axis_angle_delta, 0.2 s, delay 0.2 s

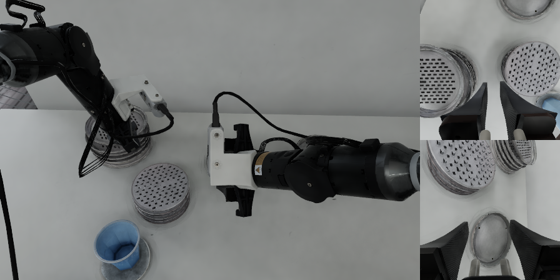R 337 6 92, 54 47 -70, 78 4 62, 65. L 385 200 123, 14 -21 -97, -84 -54 -1, 17. Camera 23 48 496, 70 -3 -71, -1 -100 3

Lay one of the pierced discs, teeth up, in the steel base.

right position: -2.9 3.4 1.8; rotation: 0.02 -0.78 0.62 23.1; gripper: 6.6
left position: 0.0 0.0 0.0; rotation: 0.23 -0.30 -0.92 0.1; gripper: 1.6
